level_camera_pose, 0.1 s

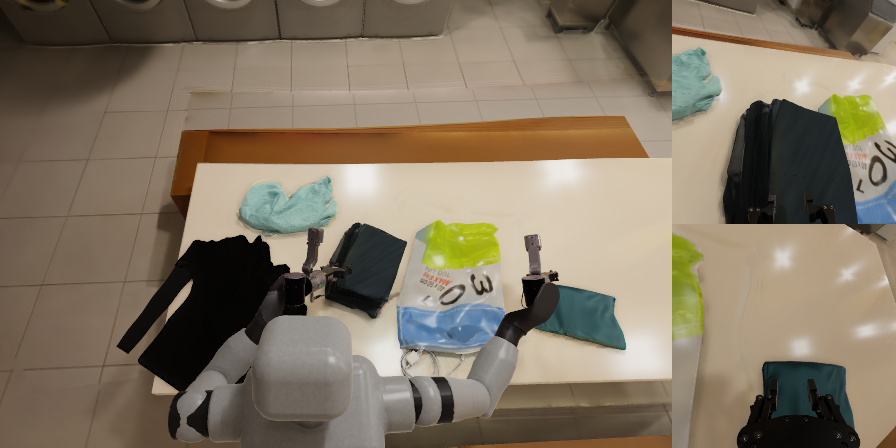R 683 1185 521, 54 67 51, 83 -54 -16, 35. L 22 1180 539, 51 65 56, 86 -40 -33, 36. Camera 1351, 0 86 51, 100 0 0
R671796380554567551583446484035 L505795385551565556586460467036

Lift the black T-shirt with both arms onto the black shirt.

R660786399549559564576435502036
